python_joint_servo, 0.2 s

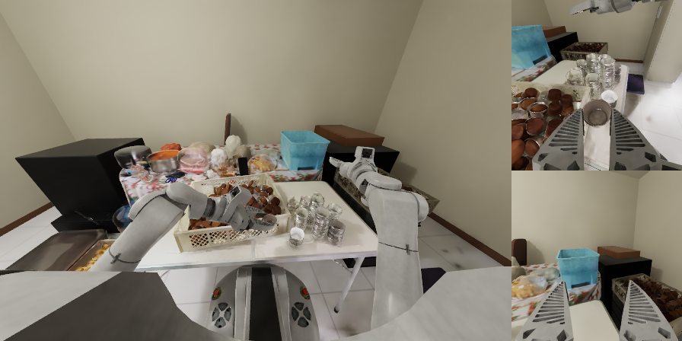R joints -83 1 15 -139 -1 -58 -1, 390 -410 326, 95 -29 -14, -29 -96 0, 119. L joints 86 34 11 -144 -2 62 -57, 169 -19 167, 34 -74 -58, -93 -37 -7, 54. Base. Camera -244 24 601, 89 0 -46, 0 -100 -1
right.servo_j([-1.449, 0.012, 0.255, -2.420, -0.021, -1.007, -0.024])
right.gripper.move(0.119)
left.servo_j([1.496, 0.586, 0.184, -2.514, -0.028, 1.085, -0.993])
left.gripper.move(0.054)
base.move(0.000, 0.000, 0.000)

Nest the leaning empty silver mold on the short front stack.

left.servo_j([1.503, 0.586, 0.207, -2.518, -0.022, 1.084, -0.988])
left.gripper.move(0.052)
